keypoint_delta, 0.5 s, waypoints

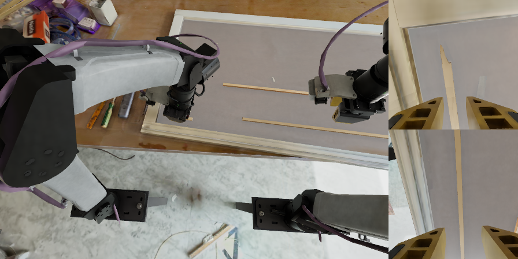R 334 419 206, -1 100 -1, 15 1 99, 32. L -72 507 250, -19 98 8, 25 -3 97, 20. Camera 545, -4 93 35, 100 4 0

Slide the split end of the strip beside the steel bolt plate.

R500500500500500500500500500 L498523499497502493497498484
